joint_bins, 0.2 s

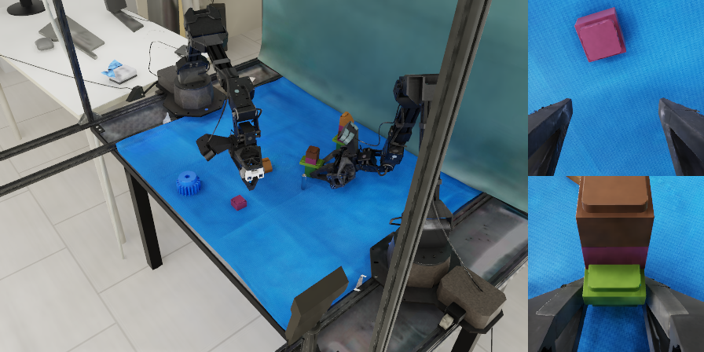R joints -35 27 44 -74 -59 21, 73 -61 18, -44 79 -42, 88 48 -1, 31. L joints -17 36 -20 -1 75 93, -146 -24 75, -1 1 -100, 33 94 1, 57. Camera -711 -804 891, 48 60 -64, 78 -63 0

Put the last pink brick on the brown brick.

128 128 128 128 128 128 54 124 132 126 128 128 108 200
